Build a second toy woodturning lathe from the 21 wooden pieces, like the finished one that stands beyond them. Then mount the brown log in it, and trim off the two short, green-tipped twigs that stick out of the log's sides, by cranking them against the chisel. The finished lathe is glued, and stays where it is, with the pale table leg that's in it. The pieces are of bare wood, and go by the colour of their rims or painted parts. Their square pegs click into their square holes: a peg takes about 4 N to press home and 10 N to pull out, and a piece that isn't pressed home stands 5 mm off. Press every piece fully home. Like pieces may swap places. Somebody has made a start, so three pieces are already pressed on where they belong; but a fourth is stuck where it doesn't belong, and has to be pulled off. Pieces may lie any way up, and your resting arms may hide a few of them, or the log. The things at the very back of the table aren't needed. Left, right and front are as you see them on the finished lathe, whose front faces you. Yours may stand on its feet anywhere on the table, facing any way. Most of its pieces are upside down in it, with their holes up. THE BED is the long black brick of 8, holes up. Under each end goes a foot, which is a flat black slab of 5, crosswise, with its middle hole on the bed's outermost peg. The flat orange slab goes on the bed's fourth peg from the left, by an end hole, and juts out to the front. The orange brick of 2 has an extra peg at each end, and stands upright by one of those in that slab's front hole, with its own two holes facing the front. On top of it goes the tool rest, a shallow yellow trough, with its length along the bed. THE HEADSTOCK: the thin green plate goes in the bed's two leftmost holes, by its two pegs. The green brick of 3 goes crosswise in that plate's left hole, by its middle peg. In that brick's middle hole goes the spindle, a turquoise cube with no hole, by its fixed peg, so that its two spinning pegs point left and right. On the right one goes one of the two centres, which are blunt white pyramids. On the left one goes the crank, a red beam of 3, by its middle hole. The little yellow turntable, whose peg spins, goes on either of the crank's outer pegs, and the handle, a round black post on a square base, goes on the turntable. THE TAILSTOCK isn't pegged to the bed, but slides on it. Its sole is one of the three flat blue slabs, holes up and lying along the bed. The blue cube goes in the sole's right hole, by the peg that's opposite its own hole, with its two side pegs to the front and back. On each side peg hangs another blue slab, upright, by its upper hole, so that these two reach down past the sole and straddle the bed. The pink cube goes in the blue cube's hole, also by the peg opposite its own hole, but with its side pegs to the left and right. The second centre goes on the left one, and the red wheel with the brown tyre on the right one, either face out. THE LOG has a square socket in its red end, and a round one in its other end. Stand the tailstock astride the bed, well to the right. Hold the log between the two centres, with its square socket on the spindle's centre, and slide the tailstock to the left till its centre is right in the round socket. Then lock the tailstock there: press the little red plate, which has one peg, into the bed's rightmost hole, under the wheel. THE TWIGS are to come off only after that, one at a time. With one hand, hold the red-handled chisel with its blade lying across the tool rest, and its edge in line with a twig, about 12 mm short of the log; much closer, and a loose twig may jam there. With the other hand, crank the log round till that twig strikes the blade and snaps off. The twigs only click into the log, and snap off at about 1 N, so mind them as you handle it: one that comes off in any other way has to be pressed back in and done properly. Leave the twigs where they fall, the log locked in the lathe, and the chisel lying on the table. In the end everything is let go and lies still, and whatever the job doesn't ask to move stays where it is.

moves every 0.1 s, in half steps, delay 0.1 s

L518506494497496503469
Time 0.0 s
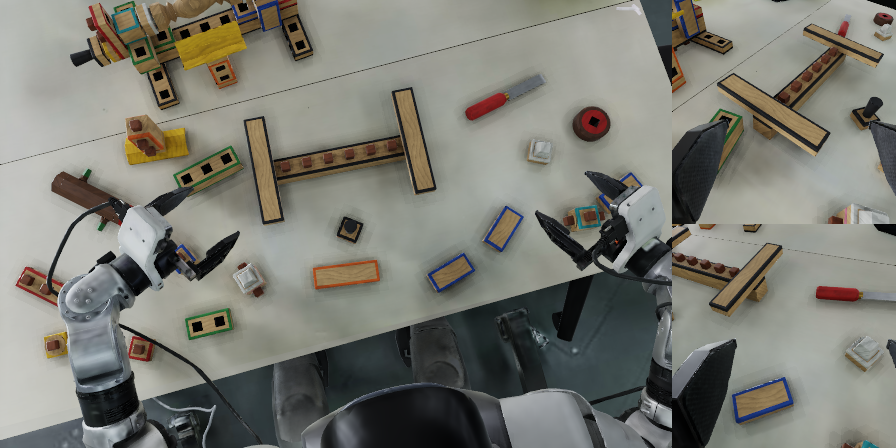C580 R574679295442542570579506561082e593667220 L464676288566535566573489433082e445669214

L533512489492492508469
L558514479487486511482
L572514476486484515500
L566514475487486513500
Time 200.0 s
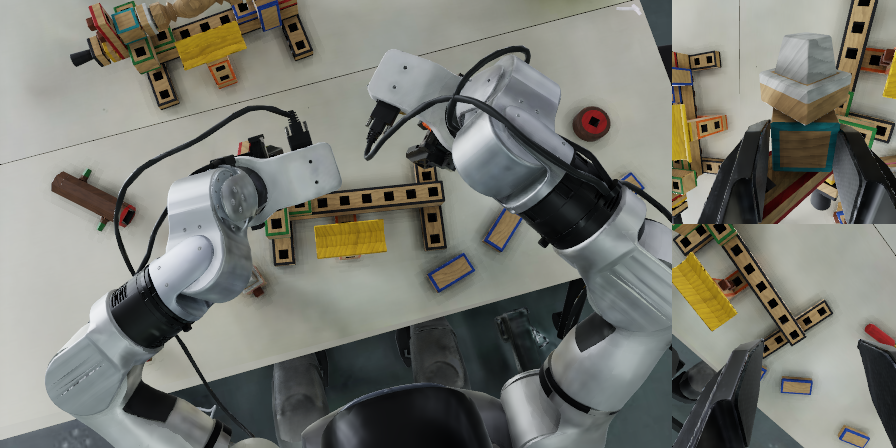C580 R525647303478596519545493589050e557605262 L487660296524590536525530408031e452625245

L460524495465506527490
L460530495465506527490
L462532495467506525490
L466542496470504524490
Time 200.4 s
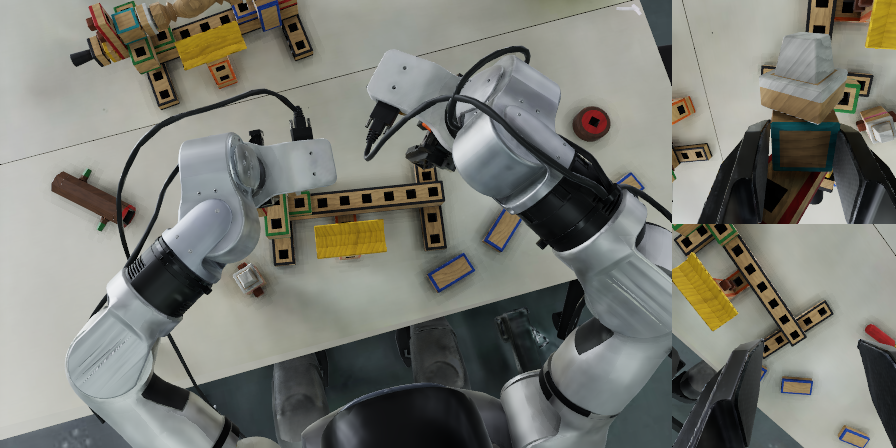C580 R525647303478596519545493589050e557604262 L482666294510599513515512402031e457623249

L472542497474502521490
L478540499479500518490e526498519
L481522502489498510490e519490509
L493516502496496501490
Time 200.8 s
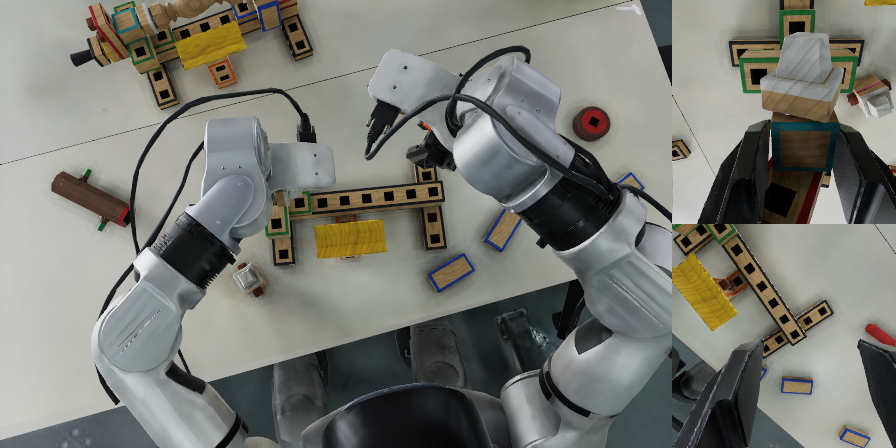C580 R525647303479596518545493589050e557604262 L479674293498600499509499400031e461624252

L501516504499494498490
L505516505500494498490
L504512507500494498490
L501510506502494499490
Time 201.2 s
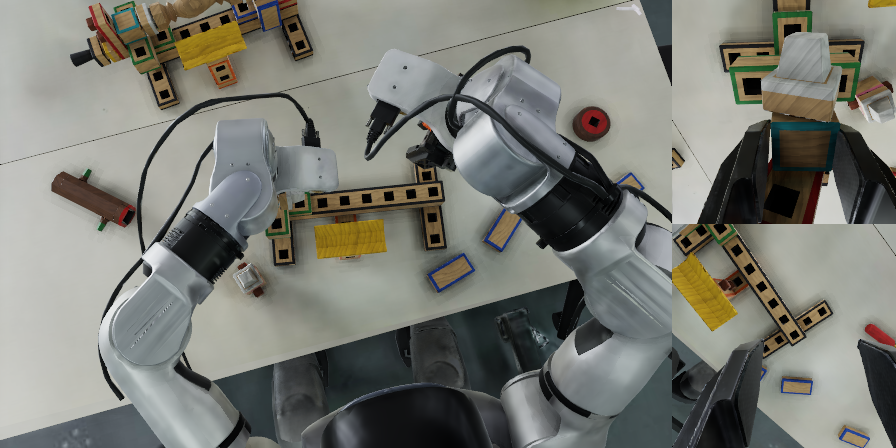C580 R525647303478596519545493589050e557604261 L480677293498600499509499400031e462625253

L503510505e510494502
Re496492493 L503508505500494498490e510492502
Re496492493 L503508505498494500490
L501502506500494498490
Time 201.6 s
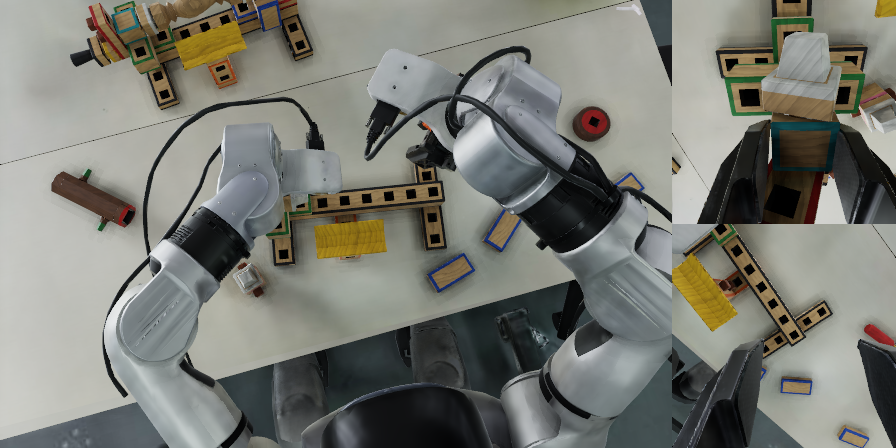C580 R525647303478596519545493589050e557603261 L481680293498600498509498400031e463625254

L496496507502494499490
L492496506502494499490
L493494504502494499490
L493494504502494499490
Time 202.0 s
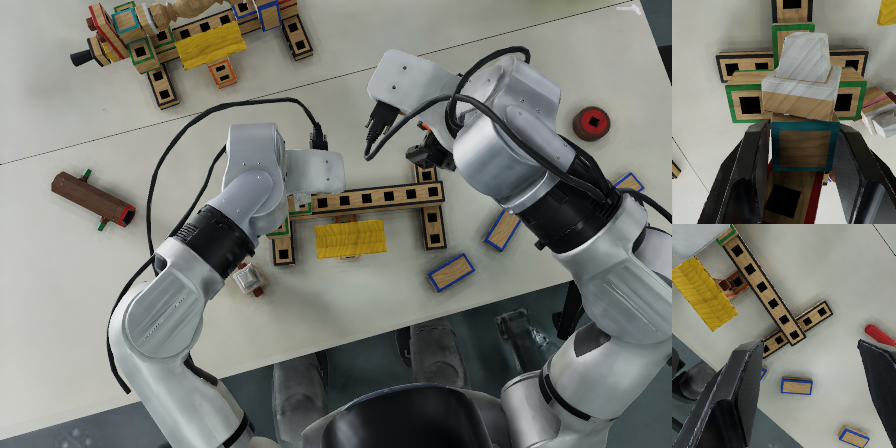C580 R525647303478596519545493589050e556603261 L482681293498600498508498400031e464625254

L493494504502492499490
L495494505502494499490
L497494505
L499496504
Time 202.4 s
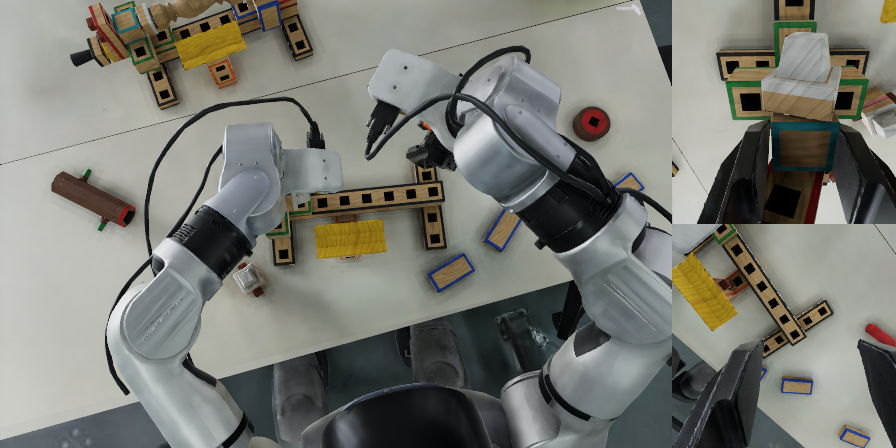C580 R525647303479596518545493589050e556603261 L481681294499600498510499401031e464625254

hold
hold
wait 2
L502502499
L504504499
